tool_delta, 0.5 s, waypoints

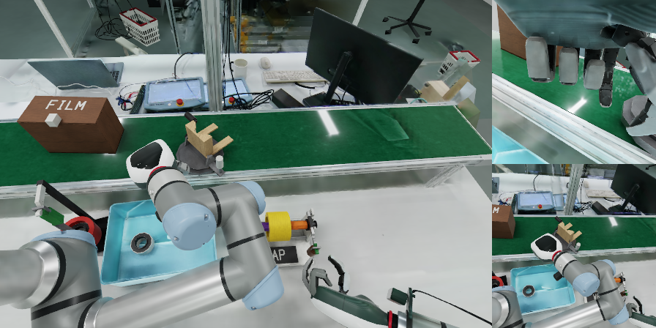R 246 673 143, -6 37 93, -100 0 -7, 42, tips 30 83 194, 33 141 197, 32 113 125, 3 132 142, -23 143 118. L -179 600 380, 31 85 42, -91 13 40, 38, tips -20 91 195, -23 142 200, -19 114 125, -3 124 104, 16 127 84. Camera 818, 5 83 56, 100 -6 0

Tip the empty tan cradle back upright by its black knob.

R500500500500500500505t500501500i500499500m500500500 L507490505497492503508t500501500i500499500
